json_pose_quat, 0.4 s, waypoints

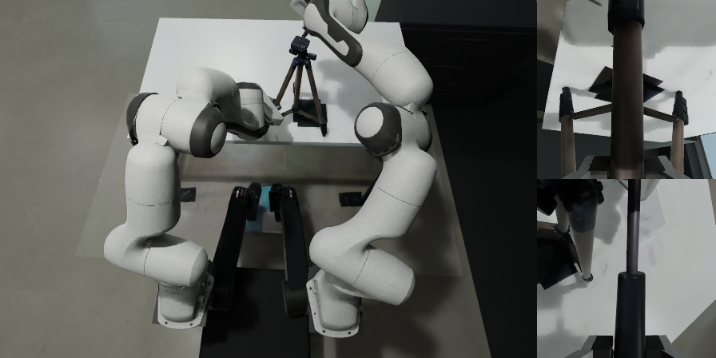R 801 -130 374, 32 35 -88, 36 81 45, 18. L 641 -26 161, 46 -72 -52, 84 54 1, 19. Camera -177 -29 1116, 46 2 -89, 5 -100 1
{"right": {"position": [0.801, -0.130, 0.374], "rotation": [0.119, 0.218, 0.945, 0.212], "gripper": 0.018}, "left": {"position": [0.641, -0.026, 0.161], "rotation": [0.430, 0.421, 0.764, -0.232], "gripper": 0.019}}

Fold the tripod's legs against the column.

{"right": {"position": [0.804, -0.094, 0.375], "rotation": [0.153, 0.081, 0.969, 0.177], "gripper": 0.017}, "left": {"position": [0.640, -0.026, 0.155], "rotation": [0.424, 0.427, 0.764, -0.231], "gripper": 0.000}}
